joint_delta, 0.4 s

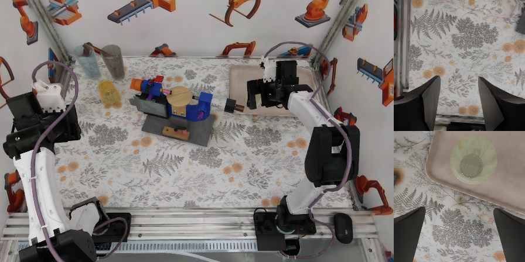R joints 3 97 70 -23 -10 -8, 425 -256 129, 62 22 -75, 27 -96 -5, 95. L joints 23 54 61 -53 12 14, 237 376 234, 71 6 -71, 9 -100 0, 52. Camera -172 7 954, 49 -2 -87, -1 -100 2

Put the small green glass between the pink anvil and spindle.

R531540526559623601501 L500500500500500500501
